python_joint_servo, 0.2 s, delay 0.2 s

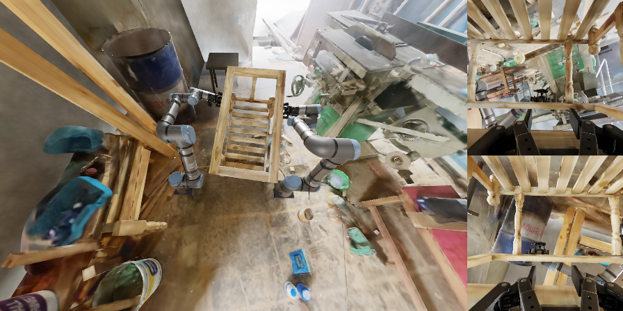R joints -92 -100 -105 -36 166 100, 554 -352 595, 15 96 -22, -94 8 -33, 55. L joints -89 -114 -71 -98 16 -59, 646 74 609, -6 -96 -26, 95 -13 28, 57. Camera -329 -19 1390, 49 2 -87, 3 -100 -1
right.servo_j([-1.603, -1.750, -1.829, -0.623, 2.890, 1.749])
right.gripper.move(0.055)
left.servo_j([-1.561, -1.990, -1.248, -1.718, 0.272, -1.028])
left.gripper.move(0.057)

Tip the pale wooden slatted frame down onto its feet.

right.servo_j([-1.607, -1.816, -1.777, -0.659, 2.890, 1.734])
right.gripper.move(0.056)
left.servo_j([-1.568, -2.063, -1.168, -1.734, 0.271, -1.052])
